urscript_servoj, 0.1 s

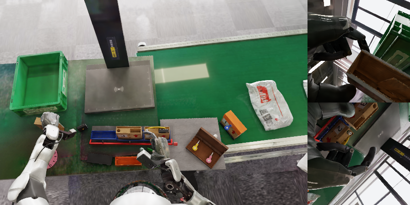R joints -14 0 47 -112 47 -12 31, 350 11 296, 38 80 -46, 88 -15 46, 62, tips 23 104 123, 22 176 123, 2 108 56, -15 114 66, -36 110 60. L joints -49 42 -51 -57 -68 -19 8, 520 541 132, 13 69 -71, -98 18 -1, 39, tips 21 -109 126, 23 -159 127, 2 -109 60, -15 -115 69, -37 -114 64. Camera 73 -34 1300, 43 -1 -90, -3 -100 -1
servoj([-0.2414, -0.0023, 0.8137, -1.9596, 0.8123, -0.2113, 0.5449]) # right
rq_move(81) # right
set_thumb([0.023, 0.104, 0.123]) # right
set_index([0.022, 0.176, 0.123]) # right
set_middle([0.002, 0.108, 0.056]) # right
set_ring([-0.015, 0.114, 0.066]) # right
set_little([-0.036, 0.110, 0.060]) # right
servoj([-0.8512, 0.7406, -0.8912, -0.9990, -1.1792, -0.3323, 0.1312]) # left
rq_move(147) # left
set_thumb([0.021, -0.109, 0.126]) # left
set_index([0.023, -0.159, 0.127]) # left
set_middle([0.002, -0.109, 0.060]) # left
set_ring([-0.015, -0.115, 0.069]) # left
set_little([-0.037, -0.114, 0.064]) # left

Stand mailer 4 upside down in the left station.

rq_move(69) # right
servoj([-0.8607, 0.7728, -0.8803, -1.0577, -1.1625, -0.3781, 0.1187]) # left
rq_move(255) # left
